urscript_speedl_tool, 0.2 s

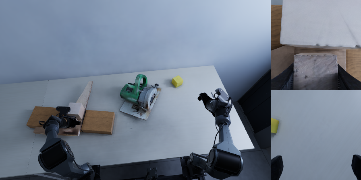R 415 856 463, 14 83 53, 64 34 -69, 98. L -415 952 393, 3 91 41, 100 -1 -5, 49. Camera 1053, -1 83 55, 100 2 0

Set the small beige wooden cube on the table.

speedl(in_tool([0.000, 0.000, 0.000, 0.00, 0.00, 0.00]), a=5) # right
rq_move(0) # right
speedl(in_tool([0.005, -0.006, -0.018, 0.04, 0.05, 0.02]), a=5) # left
rq_move(242) # left
